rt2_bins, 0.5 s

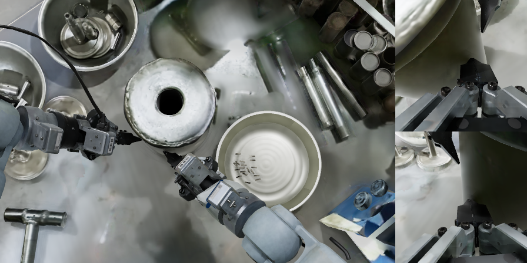R 379 -2 118, 62 53 -58, 66 -75 2, 0. L 415 48 135, -10 -73 -67, -90 36 -25, 0. Camera 256 -44 1160, 15 -3 -99, -17 -99 0

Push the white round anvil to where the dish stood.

0 142 118 132 126 122 123 255 139 111 138 120 123 131 254
